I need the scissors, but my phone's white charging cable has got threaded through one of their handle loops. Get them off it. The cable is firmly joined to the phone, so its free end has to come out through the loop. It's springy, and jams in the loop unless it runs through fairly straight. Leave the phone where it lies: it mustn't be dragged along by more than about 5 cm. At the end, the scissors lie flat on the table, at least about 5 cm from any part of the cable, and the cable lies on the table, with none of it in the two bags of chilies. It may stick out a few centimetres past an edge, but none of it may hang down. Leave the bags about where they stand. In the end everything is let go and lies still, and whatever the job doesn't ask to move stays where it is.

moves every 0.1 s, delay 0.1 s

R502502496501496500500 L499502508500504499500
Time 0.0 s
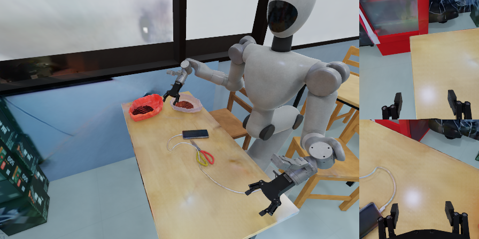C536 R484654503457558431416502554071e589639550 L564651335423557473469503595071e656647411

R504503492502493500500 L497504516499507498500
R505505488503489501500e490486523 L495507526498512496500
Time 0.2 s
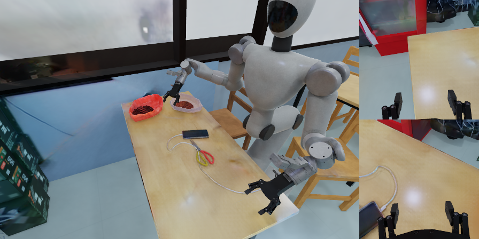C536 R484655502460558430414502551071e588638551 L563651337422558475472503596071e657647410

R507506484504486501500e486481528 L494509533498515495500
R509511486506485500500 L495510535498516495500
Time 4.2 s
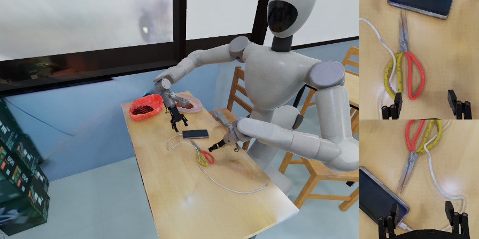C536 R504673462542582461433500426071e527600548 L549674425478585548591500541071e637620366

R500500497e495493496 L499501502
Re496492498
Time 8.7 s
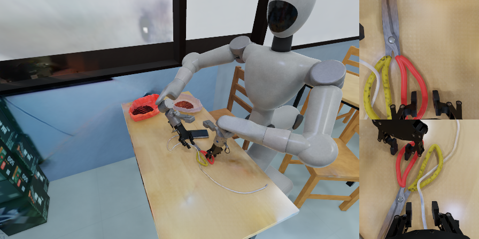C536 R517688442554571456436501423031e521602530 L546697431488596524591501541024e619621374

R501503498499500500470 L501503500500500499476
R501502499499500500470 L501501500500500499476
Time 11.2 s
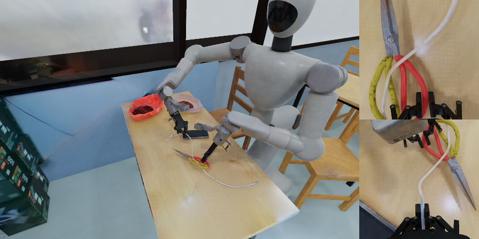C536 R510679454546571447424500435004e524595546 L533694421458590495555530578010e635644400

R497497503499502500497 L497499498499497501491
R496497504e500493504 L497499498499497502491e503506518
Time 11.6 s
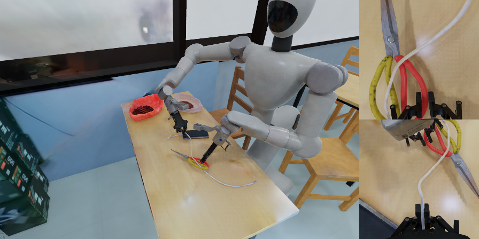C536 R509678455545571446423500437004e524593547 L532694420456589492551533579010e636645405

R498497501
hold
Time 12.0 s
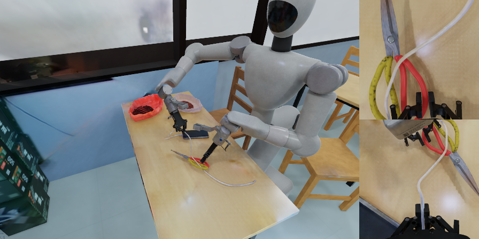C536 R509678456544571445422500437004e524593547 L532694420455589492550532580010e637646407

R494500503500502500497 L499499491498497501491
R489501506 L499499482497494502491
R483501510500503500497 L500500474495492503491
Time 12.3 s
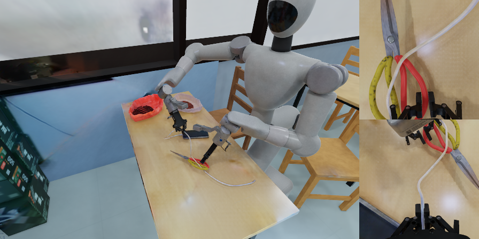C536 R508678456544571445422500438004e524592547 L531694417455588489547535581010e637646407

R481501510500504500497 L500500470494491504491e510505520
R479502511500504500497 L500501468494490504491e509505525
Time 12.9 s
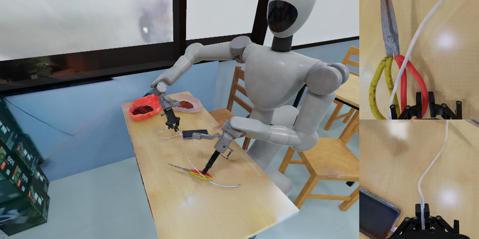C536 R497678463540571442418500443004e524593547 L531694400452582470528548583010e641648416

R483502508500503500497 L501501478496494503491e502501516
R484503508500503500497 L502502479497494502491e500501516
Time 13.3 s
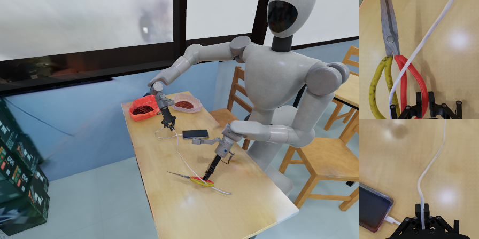C536 R490679466537571440415500447004e523594545 L531693388451577458517555582010e641648422

R493502502 L501501492499497501491
R489502503500502500497 L503499482498497502491
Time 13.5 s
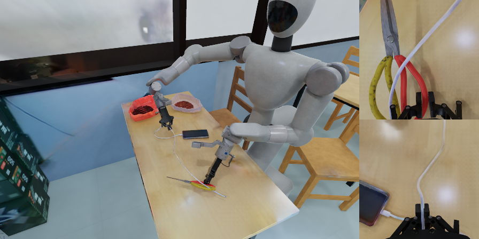C536 R487680468536571440414501449004e523594544 L531694385452576455513557581010e640648423

R481503507500504500497 L507499468497495502491
R483503506500504501497 L509501471497496501491
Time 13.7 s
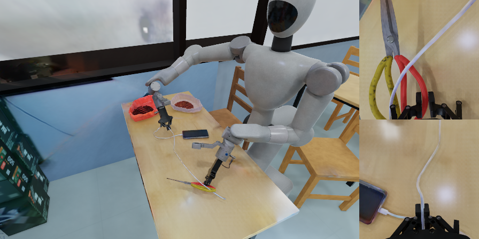C536 R484680468535571439413501450004e523595543 L531693381452574453510558581010e641648422

R484504505500504501497 L511500473498497501491
R483504506500504500497 L513500471498498501491
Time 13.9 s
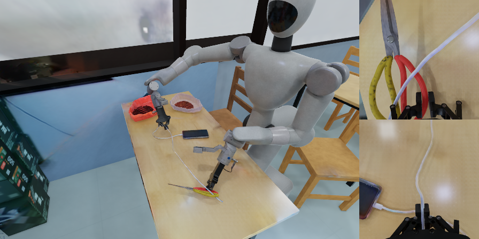C536 R481681470533571438412500453004e522595542 L533693375453573450507559580010e642648421

R486504506500503500497 L512499473
R489504503500502500497 L510500478
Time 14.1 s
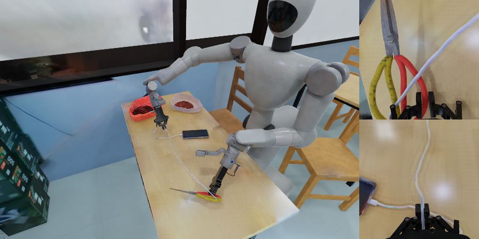C536 R478681471532571437411500455004e522596540 L536694369453572449506561579010e644648420

R490503503500502500497e496500490 L509500482500499500491
R491502502e496499491 L509499484
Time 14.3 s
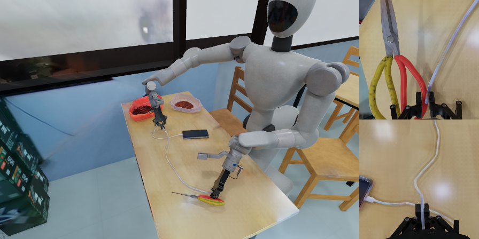C536 R476682472531571437410500456004e521597538 L537694365453572448506561579010e645648418

R492502503500501501497 L507499488
R494501500 L505499490
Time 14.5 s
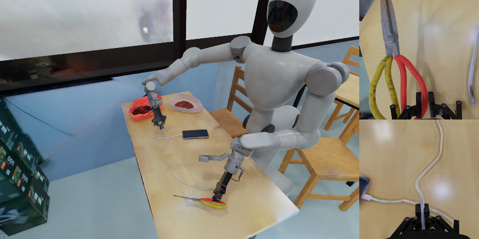C536 R474682472530571436410500457004e521597537 L539694363454572448505561579010e646648417

R496502501500501500497 L504500492
R496501501 L504499493
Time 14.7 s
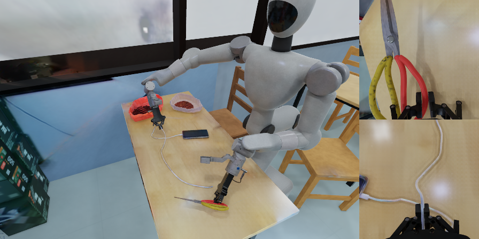C536 R473683473530571436409500458004e521597536 L540694361454572448505561579010e647648416

R496501501500501500497 L504499494
R496501501 L503499495
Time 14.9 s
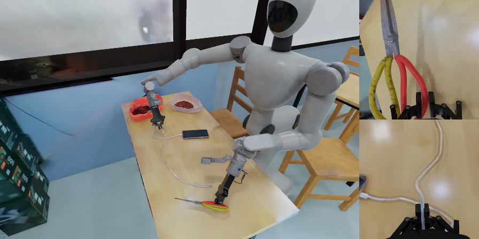C536 R472683473529571436409500458004e521598535 L541694360454572448505561579010e647648415

R497501501 L503500495
R497501501500501500497 L503499494
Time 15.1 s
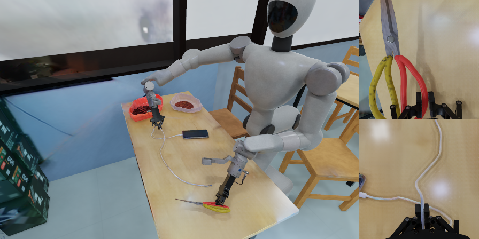C536 R471683473529571436409500459004e520598534 L541694359454572448505561579010e648648415

R497501500 L503499495
R498501500e498497496 L501499497
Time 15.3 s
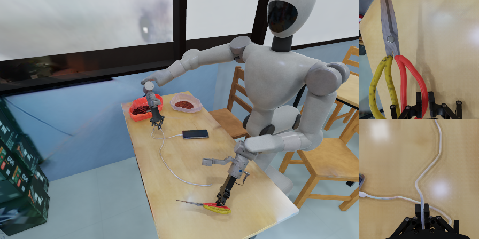C536 R471683474529571436409500459004e520598534 L542694358454572448505561579010e648648414

Re498496497
hold
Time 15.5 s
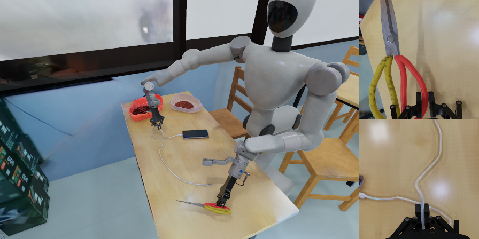C536 R471683473529571436409500460004e520598533 L542693357454572448505561579010e648648414

hold
hold
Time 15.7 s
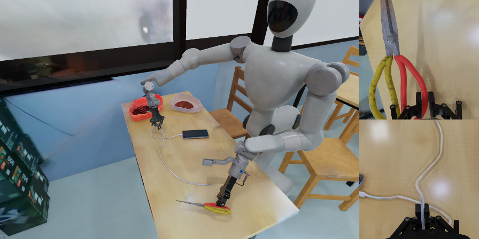C536 R471683473529571436409500459004e520598533 L542693357454572448505561579010e648648414

hold
hold
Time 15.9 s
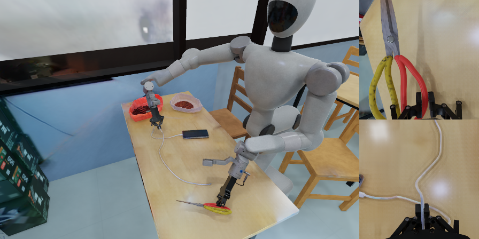C536 R471683473529571436409500459004e520598533 L542694357454572448505561579010e648648414

R500503500500501500497 L501500499503500499491
R500505501 L501501499507501497491
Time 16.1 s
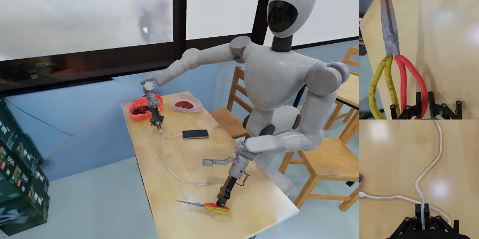C536 R470683473528571436408500460004e520598533 L542694358454573449506560580010e648648413

R502507501 L500498496511501495491
R502507501 L499497494514502494491
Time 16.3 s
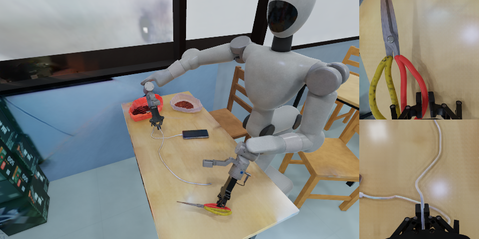C536 R470684474528571435408500460004e520598533 L543695358456578455508553584010e647647410

R502507500500501499497 L499497493515502494491
R501507500 L500497493515501494491e483491475
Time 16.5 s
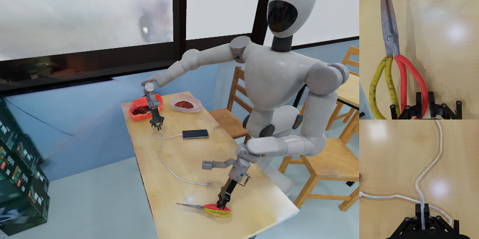C536 R471686474528571435408500460004e520599532 L543695358459584465512543590010e645646404

R502507501 L500498493515501494491e481490477
R502507500500501500497 L499498493516502494491
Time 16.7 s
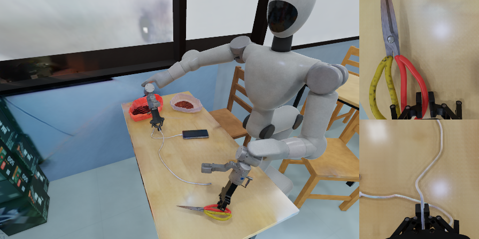C536 R471687474528571435408500461004e520600531 L543695357463590476515531594010e642644398

R501506500 L500498492515502493491
R502506501 L500497492514501493491
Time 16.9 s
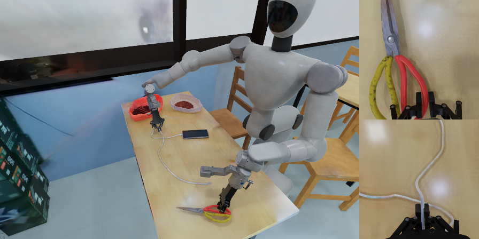C536 R471688474527571435408500462004e520600531 L544695357467594488518518597010e638641393

R502506501 L499498495512501495491
R502506500 L499499494509501496491
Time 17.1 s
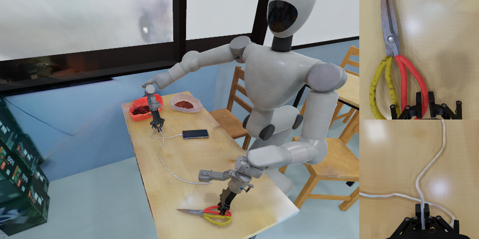C536 R471689474527571435407500462004e521601531 L544695356472596499520507598010e634638388

R502504500 L500500497505501498491e497488482
R501503500500501500497 L499501498e503492486
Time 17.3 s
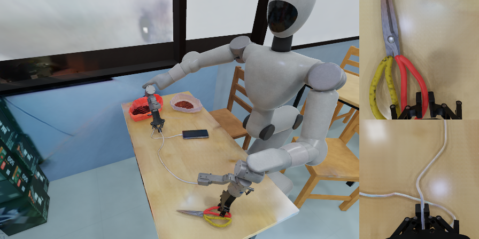C536 R471690474527571435407500462004e521602530 L544695356474596505521501598010e632636385

R501503499 L502504496
R502503501 L500505499
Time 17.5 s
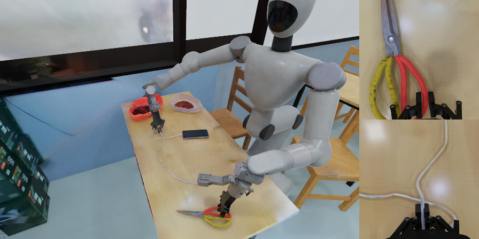C536 R471691474526571435407500463004e521602530 L544696355474596505521500598010e633634382

R502504501 L500505500
R501503501 L500504501e501497495
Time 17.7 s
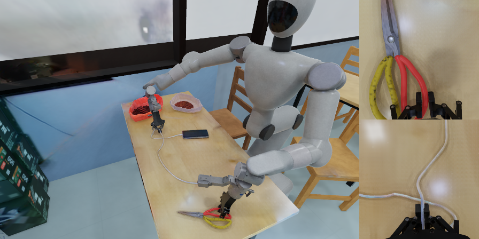C536 R471691474526571435407500463004e521602530 L544696355474597505521501598010e633634382

L500502501e502496494
L501500498
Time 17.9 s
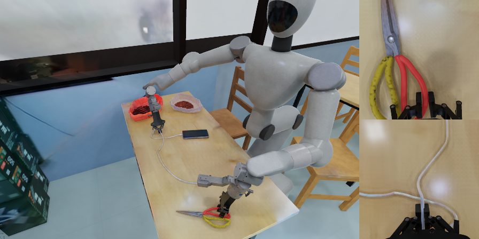C536 R471692474526571435407500463004e521603530 L544697355474596506521500598010e633634382

hold
hold
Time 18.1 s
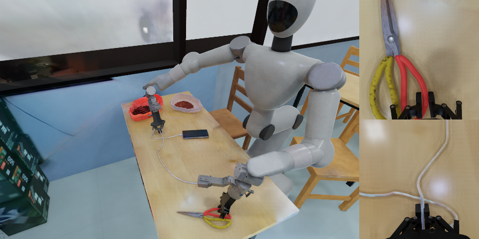C536 R471692474526571435407500463004e521603530 L544697355474597505521500598010e634634381

hold
R501500499500500500527 L500500500500500500514
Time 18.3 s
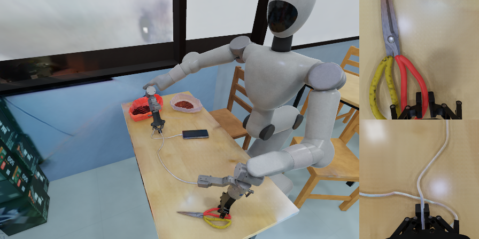C536 R471692474526571435407500463004e521603530 L544697355474597505521500598010e634634381

R500500499500500500527 L500500500500500500514
R500499500500500500521 L500500500500500500511
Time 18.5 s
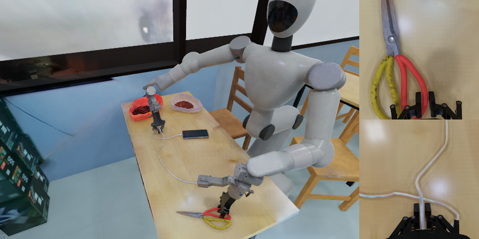C536 R471692474526571435407500463017e521603530 L544697355474596505521500598016e633634381

R500500501500500500505
hold
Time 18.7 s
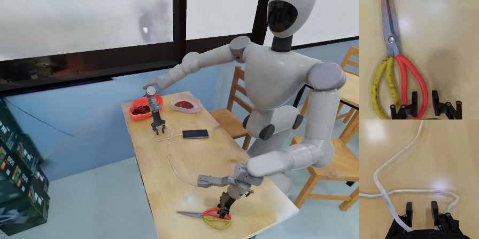C536 R472692474526571435407500463029e521603530 L544697355474596505521500598022e633633381

hold
hold
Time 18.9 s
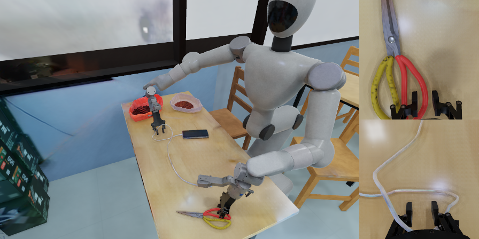C536 R471692474526571435407500463030e521603530 L544697355474596505521500598022e633633381

R499488503 L500489500
R498476505 L501478500
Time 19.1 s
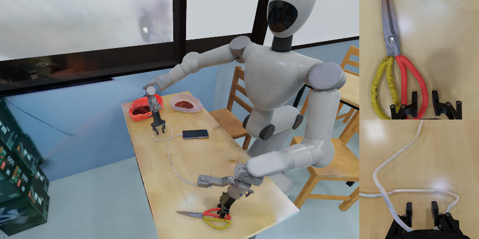C536 R472691474526571435407500463030e521602531 L544697355474597505521500598022e634633381

R499463508500502501515 L506465497500500504519
R503456508499504501515 L513459495501500507519e531489480
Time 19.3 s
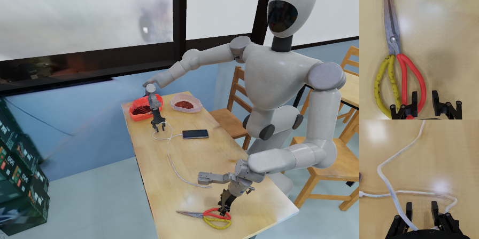C536 R472686475526571435407501463032e521598536 L544691355473596506521500598025e636632378

R508449510499506500527 L519456494502500509532e539487479
R510448510500507500520 L522456492500500509523
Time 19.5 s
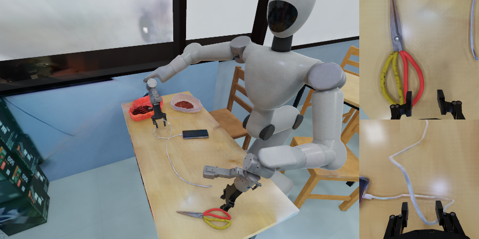C536 R473677476524571434406501466046e523591545 L547682355467594508521499598043e642630375

R509457508499505501520 L518466495500499507523
R506467505499504502511 L513476498501500505512
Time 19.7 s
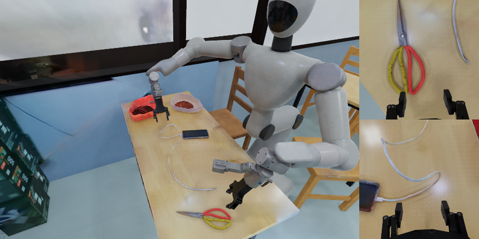C536 R476668478521571433404501471062e526585554 L550673353461592507521501598061e649628372

R503483503500502501506 L507488500501500502507e513491493
R500493500 L503497499e507493493
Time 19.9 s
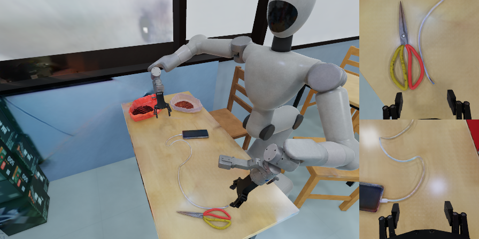C536 R477663479519571433404500473069e529582558 L553669353458591509521500598069e652627371

L501500498
hold
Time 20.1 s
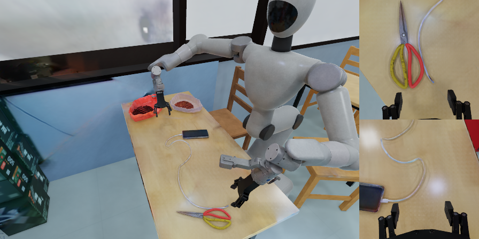C536 R477662479519571432404500473070e529582559 L553668353459591508520500598070e653626370

hold
hold
